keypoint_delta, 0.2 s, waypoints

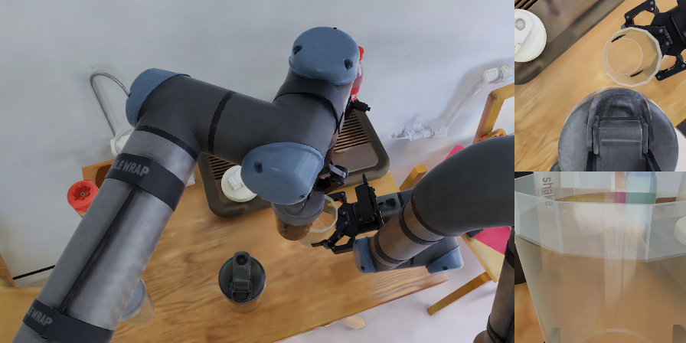R 127 954 386, -93 35 -9, -10 0 99, 78. L 73 647 336, 0 100 -1, 93 0 -38, 34. Camera 1007, 0 87 50, 100 0 0

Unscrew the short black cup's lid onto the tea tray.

R441526475516497498502498414 L500500500468500514531500488
